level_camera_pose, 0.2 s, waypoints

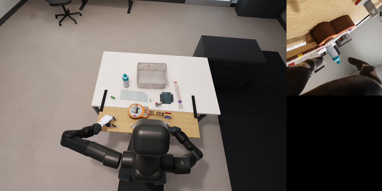R 110 1179 430, -66 37 65, -73 -53 -44, 42, tips -17 90 168, -16 153 178, -33 104 137, -39 104 115, -53 104 115. L -250 1230 447, 65 74 -18, 38 -12 92, 33, tips 42 105 149, 42 165 146, 50 116 106, 63 116 91, 86 113 82. Camera 1286, 2 86 52, 100 -2 0
R528795358434537565427447456042t500500500i500500500m500500500r500500500l500500500 L438807362565574482538488592033t500500500i500500500m500500500r500500500l500500500

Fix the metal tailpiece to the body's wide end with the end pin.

R519796357430536561429458443047t500501500i500499500 L436812357568571480531497595030
